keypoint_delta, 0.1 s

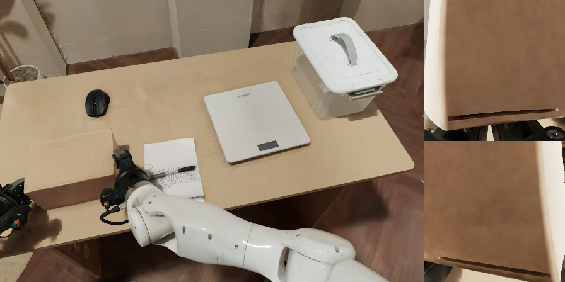R -242 725 399, -52 44 73, -9 -88 47, 72. L -460 723 354, 19 43 88, 12 88 -45, 0. Camera 791, 0 84 55, 100 0 0

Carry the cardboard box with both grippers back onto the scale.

R493499498499496500500504496 L508500501503500500503500501
